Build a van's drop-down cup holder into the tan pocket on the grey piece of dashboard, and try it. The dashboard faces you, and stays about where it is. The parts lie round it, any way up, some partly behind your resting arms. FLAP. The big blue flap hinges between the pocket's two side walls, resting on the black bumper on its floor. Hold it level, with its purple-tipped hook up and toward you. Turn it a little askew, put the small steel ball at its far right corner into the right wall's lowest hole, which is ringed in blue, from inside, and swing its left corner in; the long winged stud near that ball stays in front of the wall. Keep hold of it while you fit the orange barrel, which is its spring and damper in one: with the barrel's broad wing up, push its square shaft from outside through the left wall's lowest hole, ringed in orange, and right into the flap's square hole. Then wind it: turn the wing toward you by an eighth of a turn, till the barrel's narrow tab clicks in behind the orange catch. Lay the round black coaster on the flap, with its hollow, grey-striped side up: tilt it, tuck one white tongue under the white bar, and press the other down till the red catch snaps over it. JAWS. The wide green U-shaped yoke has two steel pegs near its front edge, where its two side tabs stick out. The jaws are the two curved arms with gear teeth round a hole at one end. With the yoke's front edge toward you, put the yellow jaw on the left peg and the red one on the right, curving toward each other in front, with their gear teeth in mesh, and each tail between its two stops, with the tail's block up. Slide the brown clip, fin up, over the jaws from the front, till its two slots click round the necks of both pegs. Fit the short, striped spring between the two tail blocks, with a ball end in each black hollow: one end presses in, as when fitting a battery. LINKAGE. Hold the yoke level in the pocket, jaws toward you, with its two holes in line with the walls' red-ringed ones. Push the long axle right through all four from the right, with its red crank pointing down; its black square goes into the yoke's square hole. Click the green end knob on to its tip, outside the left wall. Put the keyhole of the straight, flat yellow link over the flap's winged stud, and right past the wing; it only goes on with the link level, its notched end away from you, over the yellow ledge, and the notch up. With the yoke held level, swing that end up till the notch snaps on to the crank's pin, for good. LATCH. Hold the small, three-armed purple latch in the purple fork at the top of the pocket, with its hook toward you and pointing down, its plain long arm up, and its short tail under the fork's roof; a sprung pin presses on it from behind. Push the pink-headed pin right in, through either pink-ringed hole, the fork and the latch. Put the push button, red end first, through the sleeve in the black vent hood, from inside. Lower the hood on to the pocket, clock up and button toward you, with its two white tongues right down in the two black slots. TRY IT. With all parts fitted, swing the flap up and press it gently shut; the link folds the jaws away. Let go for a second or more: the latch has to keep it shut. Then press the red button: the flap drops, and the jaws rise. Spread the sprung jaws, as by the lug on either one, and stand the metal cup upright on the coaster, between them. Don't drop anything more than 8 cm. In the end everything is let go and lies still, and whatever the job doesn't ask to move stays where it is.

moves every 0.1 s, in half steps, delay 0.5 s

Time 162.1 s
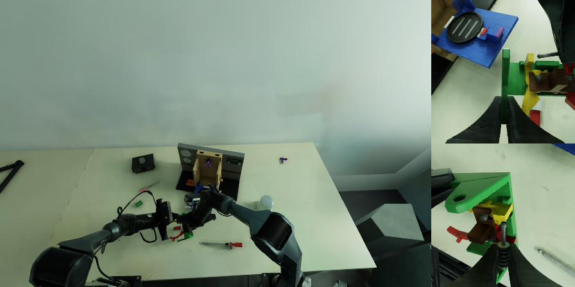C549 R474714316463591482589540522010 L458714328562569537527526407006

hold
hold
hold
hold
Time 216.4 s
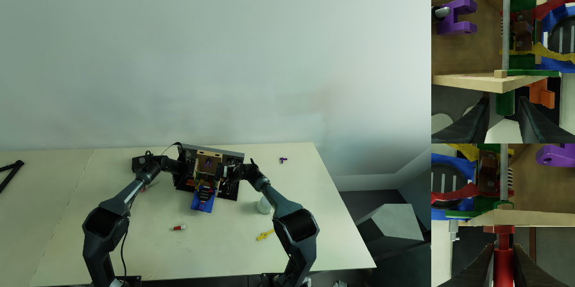C549 R511700371466585541518463591017 L469691375539583541482550415029

R500500500512500499490 L515486470536506522490
L527480469540514516500
L537478466539520512500
L548480463537528506500
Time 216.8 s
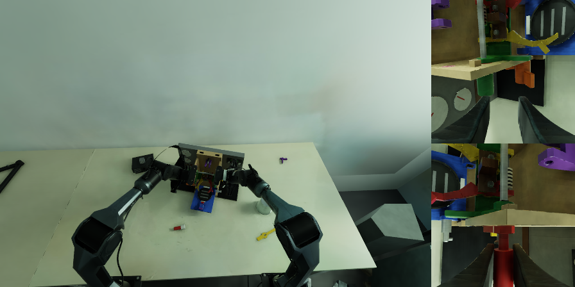C549 R511700371467580551517452586017 L466692367523586546476551417029

L554482462532532503500
R500502500500502500514 L556488462528538499500
R500502500500502500510 L558494460524542498500
R500502500500500500506 L556502460520544498500
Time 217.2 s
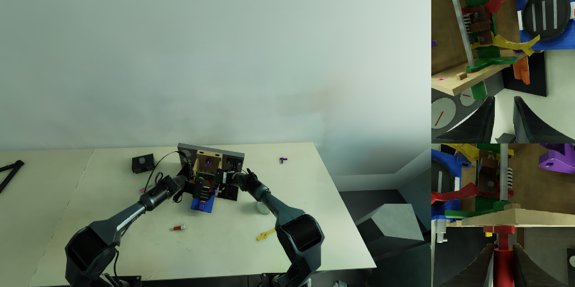C549 R511700371468577556517447583017 L470691360514577563463563432019

R508498499 L554508460516546498500
R515480486 L550516461510548499500
R517466474 L546522459506548499500
R526446461498504500500 L541528453504550500500
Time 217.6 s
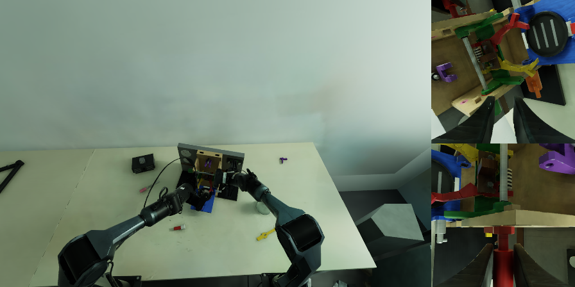C549 R510700371468576556517447583022 L477690355524567570451571448019

R533434454494508501500 L533534450502550500500
R540460456487520507500 L526540443498550500500
R544490457479532510500 L524544437496552502500
R546514463475540515500 L520548426492552501500
